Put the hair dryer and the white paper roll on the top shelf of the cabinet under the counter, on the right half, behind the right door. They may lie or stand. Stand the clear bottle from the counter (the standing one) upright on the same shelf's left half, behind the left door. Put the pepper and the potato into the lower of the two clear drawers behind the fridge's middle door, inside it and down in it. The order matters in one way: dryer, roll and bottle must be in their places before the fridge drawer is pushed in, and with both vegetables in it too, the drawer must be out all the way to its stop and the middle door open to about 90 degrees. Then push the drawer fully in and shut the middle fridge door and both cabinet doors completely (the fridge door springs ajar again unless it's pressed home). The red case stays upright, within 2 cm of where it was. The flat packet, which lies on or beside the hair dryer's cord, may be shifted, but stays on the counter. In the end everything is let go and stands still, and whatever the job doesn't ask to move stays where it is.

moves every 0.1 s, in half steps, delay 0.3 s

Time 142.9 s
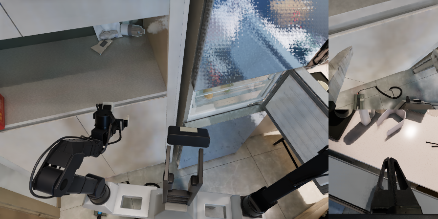C556 R712670356560565547560502420000 L449693374505553584600500494100

R519562481489506517500
R501574488487502519500
R495566492489500517500
R494548494493500513500
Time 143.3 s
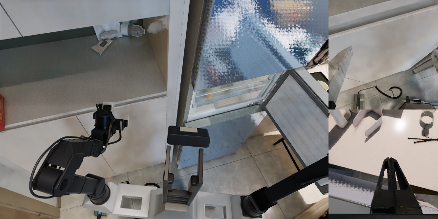C556 R725675347561570537551501414000 L449693374505553584600500494100

R498526496495500508500
R498512496
R502504498
hold
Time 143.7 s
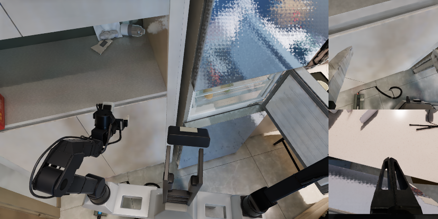C556 R724685346555577533550501414000 L449693374505553584600500494100

hold
R487504493
R477504488498500502500
R458500479496500506500
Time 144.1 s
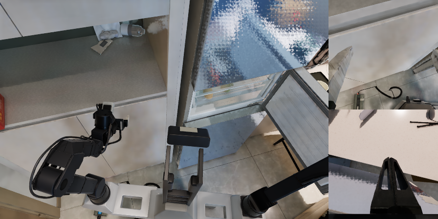C556 R724686345554578532550501414000 L449693374505553584600500494100

R448492474494500506500
R442492474494500506500
R436498473496500506500
R422500472496498506500
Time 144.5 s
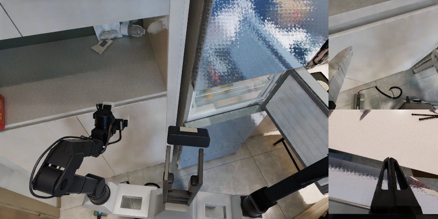C556 R719687343552580531551501414000 L449693374505553584600500494100

R408500471496496506500
R391498470496494506500
R384498473496492504500
R378496479498490502500
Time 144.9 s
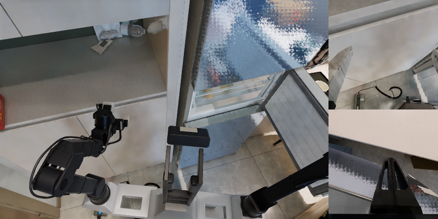C556 R707687339549582529551500414000 L449693374505553584600500494100

R377496485498488502500
R375494491498482502500
R377494497500480502500
R380494505500476502500
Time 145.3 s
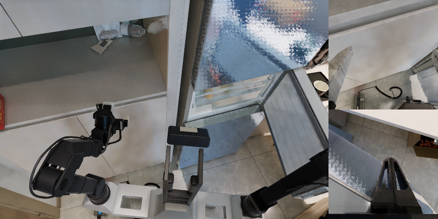C556 R686688334544585529555500417000 L449693374505553584600500494100

R378496509498472500500
R379496515498466500500
R377498517498462502500
R382498525500458502500
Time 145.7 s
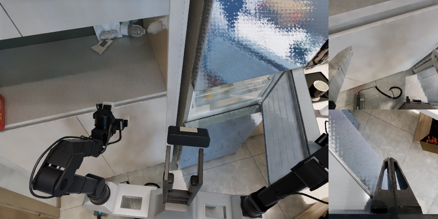C556 R664687334539586534566500425000 L449693374505553584600500494100

R384498531502456500500
R384498537506452498500
R385500541508448497500
R391500544512450497500
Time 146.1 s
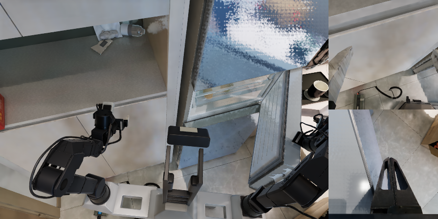C556 R641687339528586542584500445000 L449693374505553584600500494100

R397500548516452497500
R409500547516456497500
R419502546514462499500
R423502548512466499500
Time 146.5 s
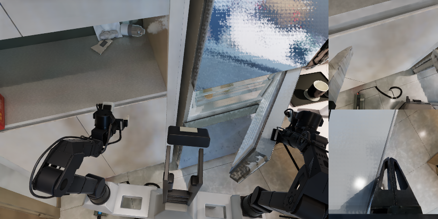C556 R620687349513583555597500477000 L449693374505553584600500494100

R425504550510468501500
R433506549508474501500
R439508547508478501500
R447508544508482501500
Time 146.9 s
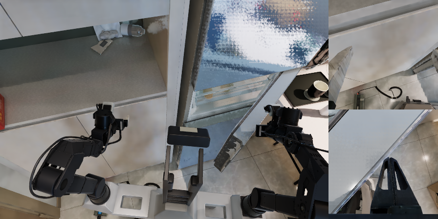C556 R604686359499576565600499502000 L449693374505553584600500494100

R453508542506484502500
R455508543506486502500
R455506547506486502500
R458504549506488504500
